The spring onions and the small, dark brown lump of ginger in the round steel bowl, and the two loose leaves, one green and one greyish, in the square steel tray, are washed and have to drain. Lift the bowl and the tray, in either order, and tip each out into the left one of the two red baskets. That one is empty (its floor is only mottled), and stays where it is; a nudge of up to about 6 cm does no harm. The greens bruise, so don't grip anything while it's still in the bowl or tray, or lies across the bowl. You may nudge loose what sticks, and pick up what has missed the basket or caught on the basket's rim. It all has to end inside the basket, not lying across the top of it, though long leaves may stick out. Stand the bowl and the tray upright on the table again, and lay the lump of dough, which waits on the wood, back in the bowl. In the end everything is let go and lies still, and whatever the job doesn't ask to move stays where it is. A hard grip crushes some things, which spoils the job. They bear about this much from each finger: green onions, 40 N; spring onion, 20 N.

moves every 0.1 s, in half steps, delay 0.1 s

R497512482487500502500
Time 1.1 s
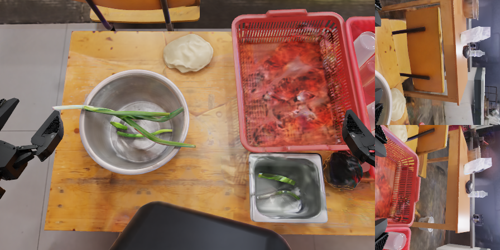C573 R585648310474527593596503526082e585664180 L422649311529528591595498470083e424669187

R493526465475502503500
R497528456468504499495
R496528450465504500495e550506568
R500526451465504500492e584468535
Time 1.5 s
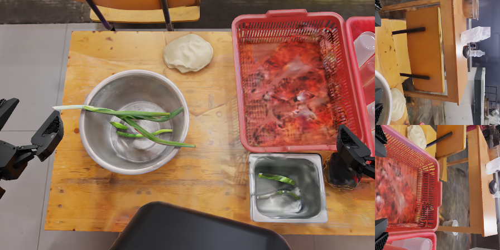C573 R582655302473544586596511525081e590663185 L422649311529528591595498470083e424669187

R508534446462504500494
R507544436455504500493e618370439
R502550428450506502495e616340426
R501556430449506503494e590350450
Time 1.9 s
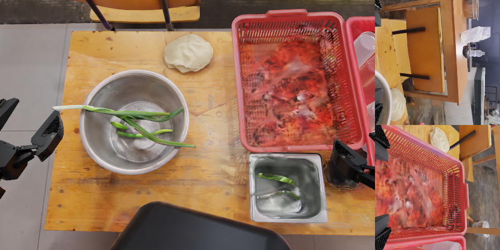C573 R580660292474563573596517520073e607650184 L422649311529528591595498470083e424669187

R498554435454504502495
R497546440458504503494
R495544443458502503495
R496542446461502502494
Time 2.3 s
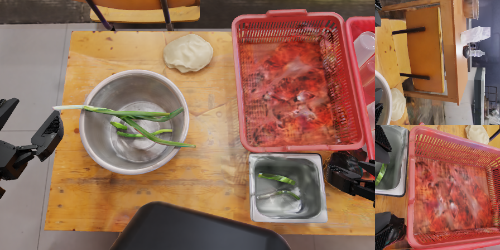C573 R578669279473582550596525510067e620627179 L422649311529528591595498470083e424669187

R496538450466502502495
R499526464474502500500e518456516
R498522473478502501500e516464517
R497520475481502500500
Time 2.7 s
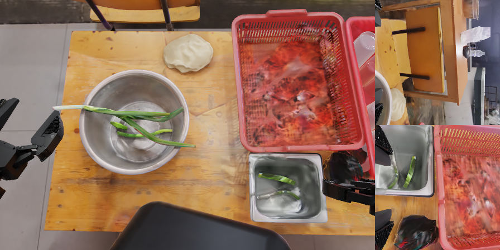C573 R577676270472591531596528503062e625616183 L422649311529528591595498470083e424669187

R499518476484502499500
R498514480487500502500
R498512485490500501500
R499508490493500500500
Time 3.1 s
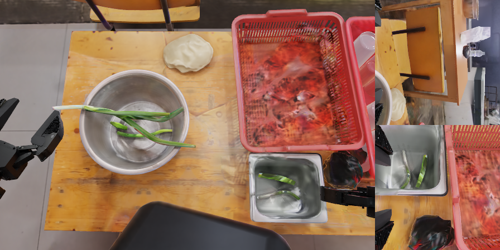C573 R577679266472593522596529500062e627612186 L422649311529528591595498470083e424669187

R498506492494500501500
R501508491493502500500
R498508487491502499500
R498508487491500499500
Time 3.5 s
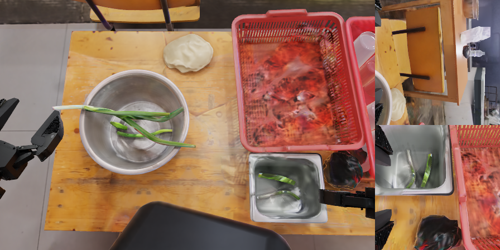C573 R576680264472594518596529498062e628611187 L422649311529528591595498470083e424669187

R498506492
R499504497
hold
hold
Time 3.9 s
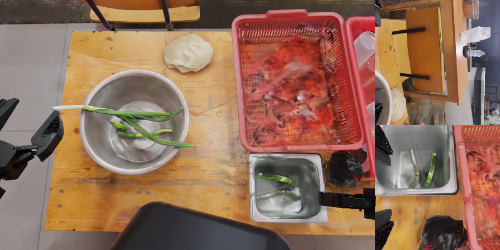C573 R576681263472595515596529497062e629610189 L422649311529528591595498470083e424669187

hold
R500524512499498502494
R500548523499496502494
R494556525499496502482
R487550520499498502484
R486542515499498502488
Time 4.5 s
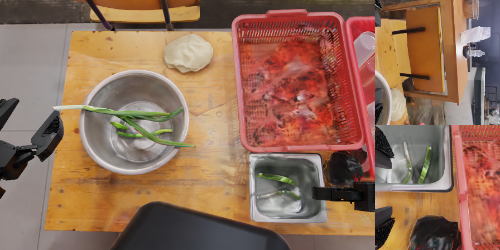C573 R575690267471595514596529499051e630611194 L422649311529528591595498470083e424669187

R491534511500498500495
R492526509
R494516506
R497512505499500502492
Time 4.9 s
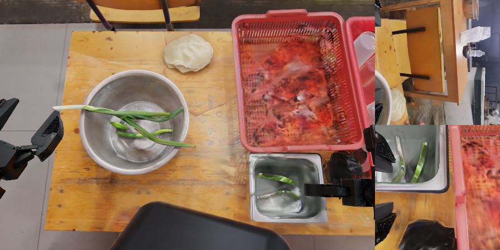C573 R573697269471595514596529500043e631611199 L422649311529528591595498470083e424669187

R496514507500500500492
R497514508500500500493
R495512504
R497510505
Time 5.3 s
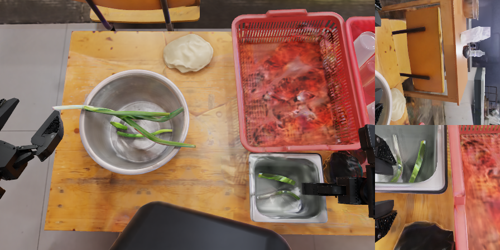C573 R573699270470595513595530500036e632611201 L422649311529528591595498470083e424669187

R494510506
R496510507
R498506503
hold
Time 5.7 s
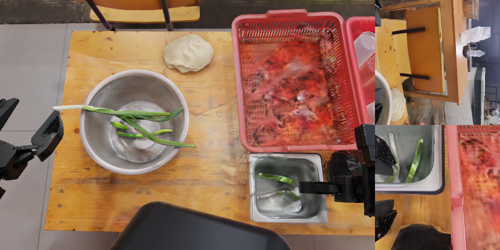C573 R572701271470595513595530500035e632610203 L422649311529528591595498470083e424669187

hold
hold
R502500501500500500465
R500502500500500500465
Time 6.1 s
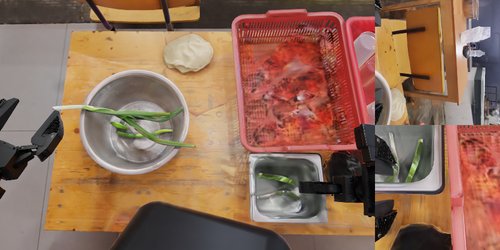C573 R572702271470595513595530500031e632610203 L422649311529528591595498470083e424669187

R500502500500500500474
R500496500500500500489
R500494500502500501489
R500496500502500501489
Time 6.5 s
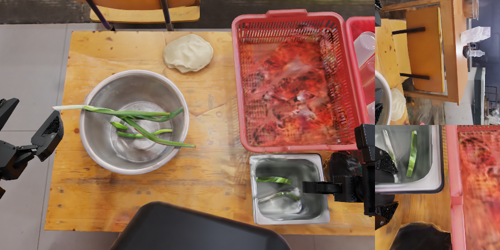C573 R572702271471595513596529500012e632610203 L422649311529528591595498470083e424669187

R497496501
R496496500
R496496500
R497496501
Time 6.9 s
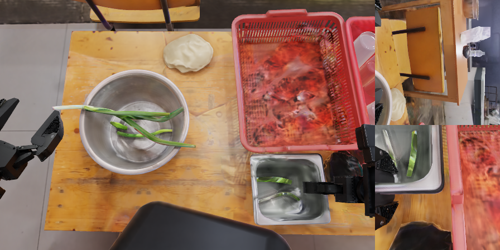C573 R572702271471595514596529500012e632611203 L422649311529528591595498470083e424669187

hold
hold
hold
hold
R498480485
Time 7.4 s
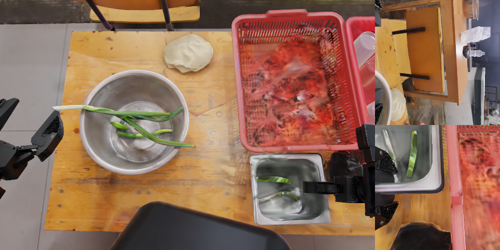C573 R572701271471595514595530500012e632611202 L422649311529528591595498470083e424669187

R495458471501500498490
R496426491506496494490
R498402515508494491490
R502390532511494490490
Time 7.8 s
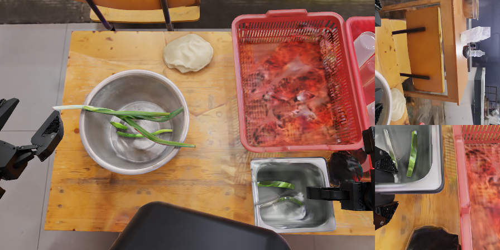C573 R571690268472595514596528501012e631611198 L422649311529528591595498470083e424669187

R502390534514492490490
R505402545515492488490
R507412554515492488490
R510428575519490488490
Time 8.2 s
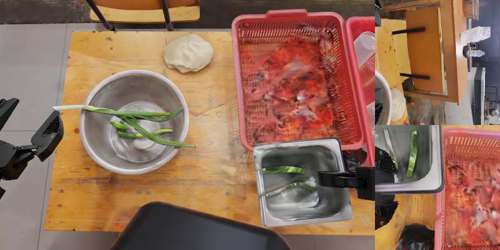C573 R571668274478595520597521508012e632607203 L422649311529528591595498470083e424669187

R514440591523488486490
R514458588519490488490
R514474579516492489490
R513482574515492491490
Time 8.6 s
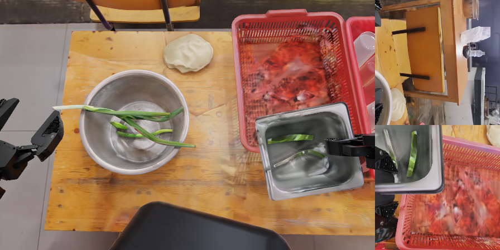C573 R573658291483593532598511519012e633602215 L422649311529528591595498470083e424669187

R511482573515492491490
R513482574515492491490
R511484573515492491490
R511484573515492491490
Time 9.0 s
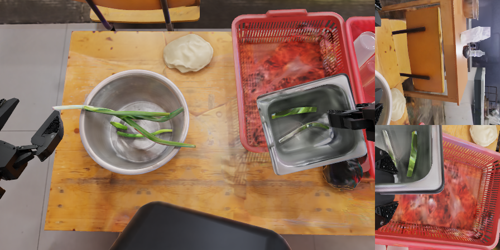C573 R575655305487590541597502526012e633598224 L422649311529528591595498470083e424669187

R511482573515492491490
R511482573514494492490
R511482573514492492490
R513482574515492491490
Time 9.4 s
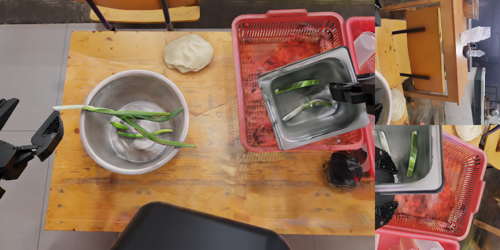C573 R577651320490586549595493532012e631595231 L422649311529528591595498470083e424669187

R511484573515492491490
R510484572517492492490
R510482572518492490490
R509482574518492490490
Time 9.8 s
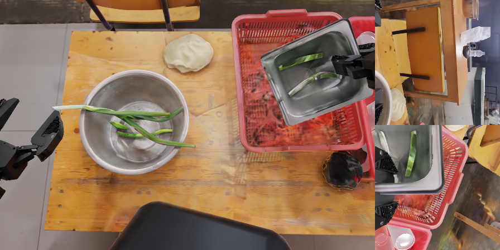C573 R579648335492581559591482537012e629593237 L422649311529528591595498470083e424669187

R506480570525492490490
R507478565531492488490
R498482541533490488490
R497486524535490489490
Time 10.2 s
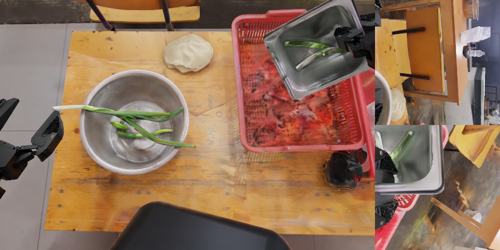C573 R581643349494568573587467538012e629594238 L422649311529528591595498470083e424669187

R493490507535492489490
R492490502535494489490
R490490501535492489490
R493490500535492489490
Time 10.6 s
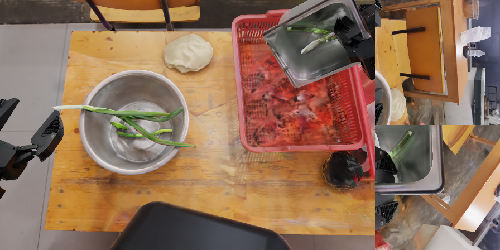C573 R581639352495546588581450531012e632598230 L422649311529528591595498470083e424669187

R492492497537494490490
R493494496536494492490
R493498489534494490490
R496500483534496490490
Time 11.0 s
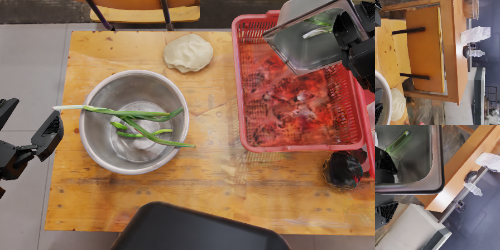C573 R580636352493521598575436519012e633603223 L422649311529528591595498470083e424669187

R495506474536496492490
R497510467536498492490
R500516462533500492490
R498516461535500493490
